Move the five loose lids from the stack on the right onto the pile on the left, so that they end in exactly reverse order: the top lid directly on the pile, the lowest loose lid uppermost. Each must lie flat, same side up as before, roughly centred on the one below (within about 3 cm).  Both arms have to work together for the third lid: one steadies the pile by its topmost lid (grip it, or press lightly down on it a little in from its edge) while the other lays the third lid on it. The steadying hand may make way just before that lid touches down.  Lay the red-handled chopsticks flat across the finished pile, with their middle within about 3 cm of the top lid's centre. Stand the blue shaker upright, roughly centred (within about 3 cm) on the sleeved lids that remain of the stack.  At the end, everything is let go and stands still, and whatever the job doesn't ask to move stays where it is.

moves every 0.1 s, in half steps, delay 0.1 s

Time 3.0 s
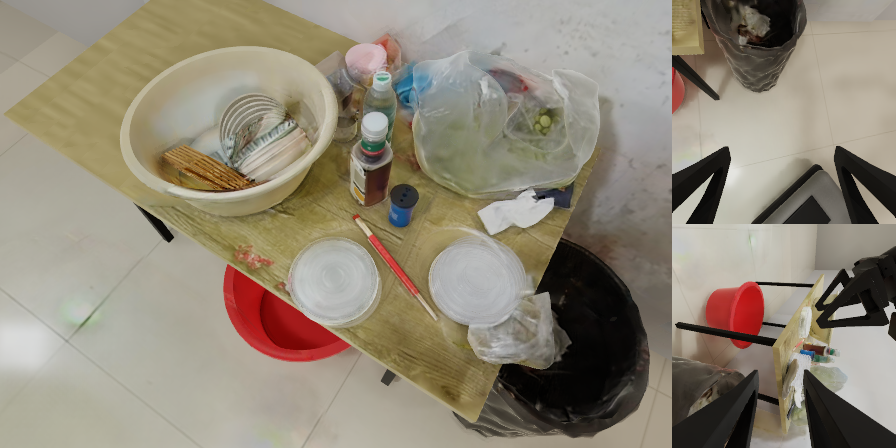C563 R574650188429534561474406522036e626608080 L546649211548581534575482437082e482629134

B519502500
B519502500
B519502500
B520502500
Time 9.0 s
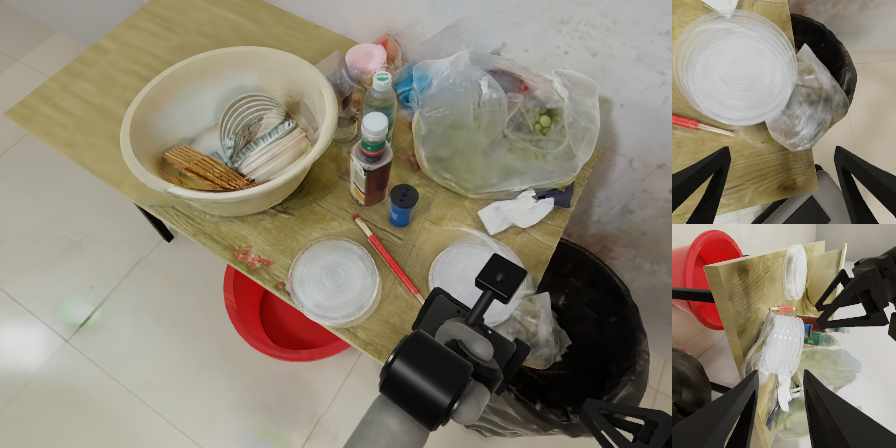C563 R575650262429534561474406522036e627608155 L546649286548581534575482437082e483629208

B520501500
B520501500
B519501500
B519502500
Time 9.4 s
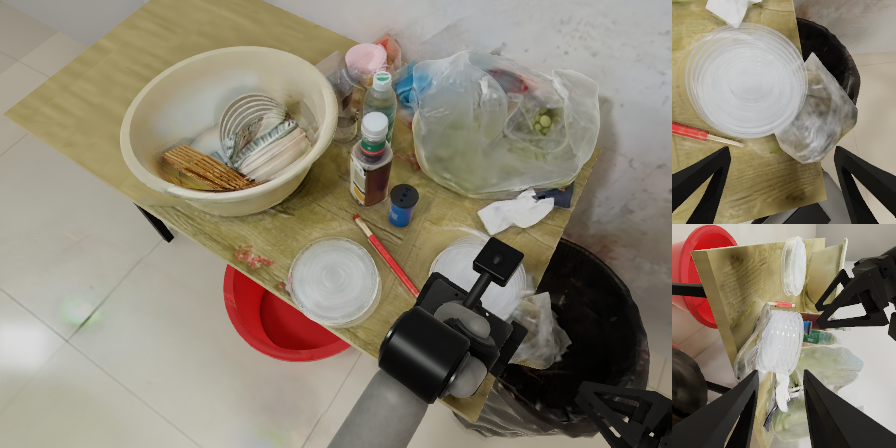C563 R575650267429534561474406522036e627608160 L546649291548581534575482437082e483629213

B519502500
B519502500
B519502500
B519501500
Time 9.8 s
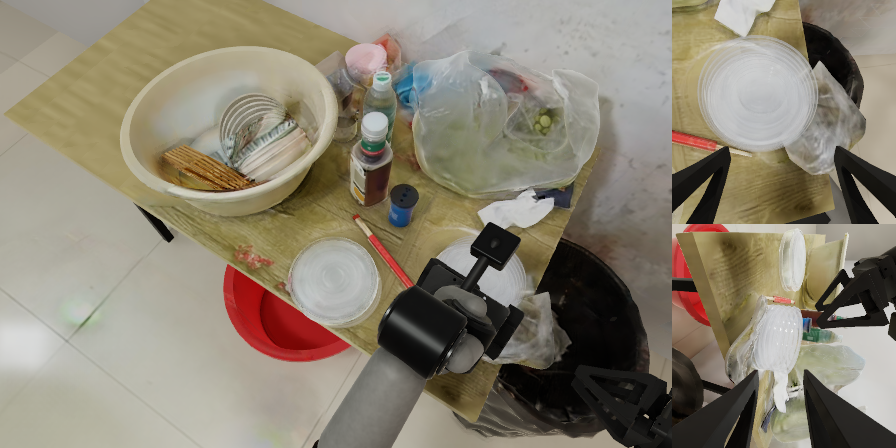C563 R575650272429534561474406522036e627608165 L546649295548581534575482437082e483629218

B520501501
B520501500
B520502500
B520502500
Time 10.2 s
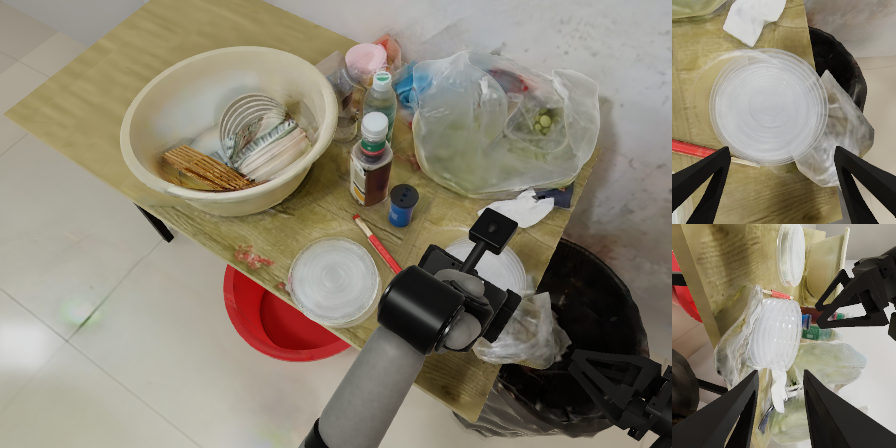C563 R575650277429534561474406522036e627608170 L546649300548581534575482437082e483629223

B519502500
B519502500
B519501500
B519501500
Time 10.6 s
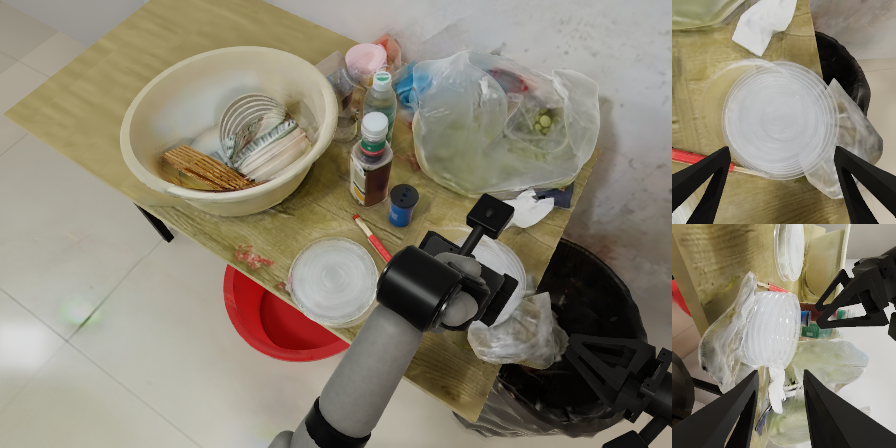C563 R575650282429534561474406522036e627608175 L546649305548581534575482437082e483629228

B519501500
B520502500
B520502500
B520502500
